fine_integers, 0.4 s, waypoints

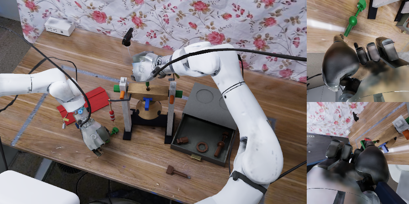R 568 -19 405, 53 12 -84, 20 -98 -1, 6, tips 5 -163 233, 5 -177 235, 9 -149 145, 31 -152 138, 49 -153 126. L 412 146 65, 28 9 -96, -36 -92 -19, 46, tips -37 144 228, -35 201 226, -17 159 128, 3 162 122, 21 171 111. Camera -113 -283 1311, 53 19 -83, 33 -94 0
56815,-1882,40528,-29334,-2925,-8583,591,532,-16342,23310,516,-17703,23499,918,-14917,14496,3073,-15190,13823,4941,-15305,12630,41224,14615,6506,-29187,5836,-3878,4626,-3672,14364,22817,-3529,20061,22570,-1698,15866,12796,317,16215,12205,2071,17065,11078

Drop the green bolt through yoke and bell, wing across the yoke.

56919,-2155,40539,-29393,-2893,-8637,0,529,-16330,23316,518,-17702,23499,912,-14926,14485,3073,-15190,13822,4940,-15306,12629,42625,15002,5654,-28962,5594,-2927,4907,-3649,14424,22805,-3507,19999,22560,-1698,15865,12797,317,16215,12205,2065,17077,11070
